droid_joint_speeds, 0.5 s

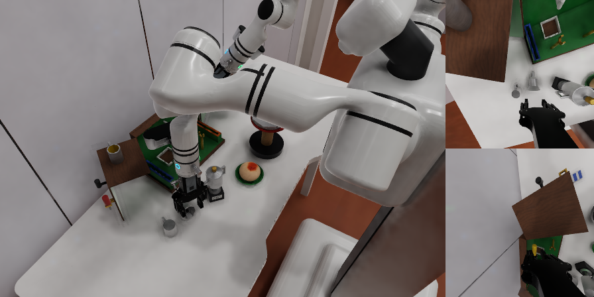R joints 103 78 -21 88 31 -14 59, 473 -45 183, 51 29 -81, -86 9 -51, 26. L joints -88 -77 18 -74 56 -44 -18, 320 230 81, -7 12 -99, -43 -90 -7, 45. Camera 6 583 849, 34 -56 -76, -85 -53 0

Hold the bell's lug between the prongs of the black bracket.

[0.00, 0.00, 0.00, 0.00, 0.00, 0.00, 0.00, 0.58, 0.05, 0.04, 0.11, -0.13, 0.18, 0.46, -0.20, 0.25]
